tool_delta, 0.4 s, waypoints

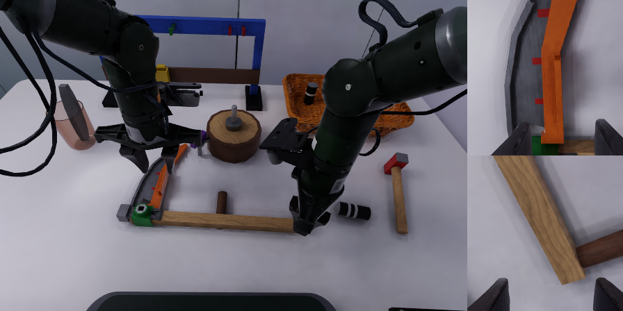R 131 374 200, -4 99 -15, 47 15 87, 51. L -125 361 287, 0 100 -4, 100 0 -2, 40. Camera 439, 2 76 65, 100 -3 0

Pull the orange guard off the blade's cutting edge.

R507504500498502498501 L500500500500500500499
